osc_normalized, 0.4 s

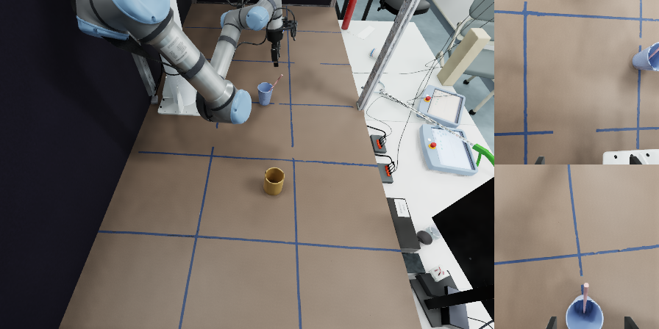R 495 -11 273, 16 -2 -99, -11 -99 0, 74. L 301 248 325, 0 -10 -99, -1 -99 10, 88. Camera 417 -1125 1004, -4 56 -83, 100 6 0

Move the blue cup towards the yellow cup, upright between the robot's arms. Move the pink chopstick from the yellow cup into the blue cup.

[0.001, -0.001, 0.000, -0.006, 0.002, -0.001, -0.99, 0.000, 0.000, 0.000, 0.000, 0.000, 0.000, -0.99]
